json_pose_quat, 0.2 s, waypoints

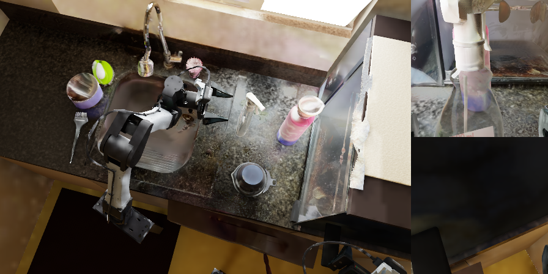R 272 -402 298, 82 0 -57, -3 -100 -4, 98. L 475 125 179, 39 -92 0, -92 -39 0, 84. Camera 79 -62 1118, 27 19 -94, 56 -83 0
{"right": {"position": [0.272, -0.402, 0.298], "rotation": [0.013, -0.884, 0.023, -0.466], "gripper": 0.098}, "left": {"position": [0.475, 0.125, 0.179], "rotation": [0.392, 0.587, -0.390, 0.591], "gripper": 0.084}}

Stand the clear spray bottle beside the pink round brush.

{"right": {"position": [0.272, -0.401, 0.298]}, "left": {"position": [0.493, 0.108, 0.179], "rotation": [0.403, 0.582, -0.399, 0.582], "gripper": 0.085}}
